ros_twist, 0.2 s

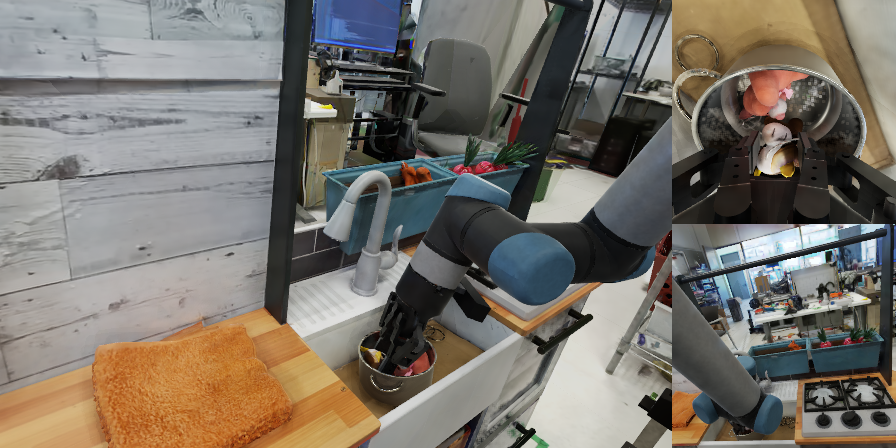R 638 -3 60, 8 30 -95, -86 51 9, 33. Camera 321 395 509, 70 -58 -43, -58 -80 14

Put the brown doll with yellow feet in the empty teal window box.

twist: {linear: {x: -0.003, y: -0.013, z: 0.045}, angular: {x: 0.00, y: 0.00, z: 0.00}}
gripper: {position: 0.000}
